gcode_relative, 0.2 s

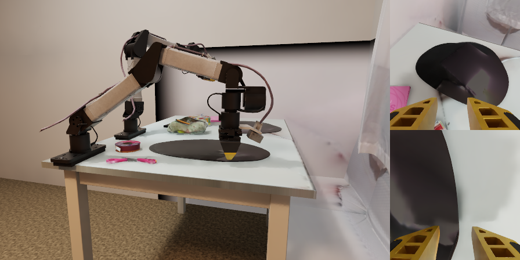R 483 -123 25, -1 -1 -100, 17 -98 1, 32. L 331 509 264, 79 27 -55, 33 -94 1, 29. Camera 551 -893 243, -22 96 -18, 98 22 0

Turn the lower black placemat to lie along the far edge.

T1 G91 G1 X0.2 Y0.0 Z0.0 A0.0 B0.0 C0.0 S26.5
T2 G91 G1 X0.0 Y0.0 Z0.0 A0.0 B0.0 C0.0 S30.1
